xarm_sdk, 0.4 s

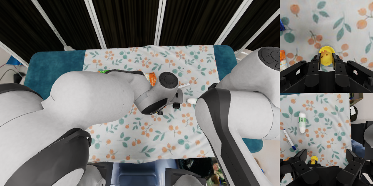R 328 -252 309, -3 -3 -100, -100 0 3, 85. L 398 -84 74, 0 -1 -100, -100 -1 0, 24. Camera 156 -6 870, 36 4 -93, 9 -100 -1
right.set_servo_cartesian([327.6, -251.5, 308.5, 178.3, -1.4, -89.9])
right.set_gripper_position(849)
left.set_servo_cartesian([398.2, -84.0, 74.0, -179.8, -0.3, -89.2])
left.set_gripper_position(244)

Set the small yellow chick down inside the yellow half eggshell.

left.set_servo_cartesian([396.7, -82.8, 68.3, -180.0, -0.2, -89.1])
left.set_gripper_position(3)
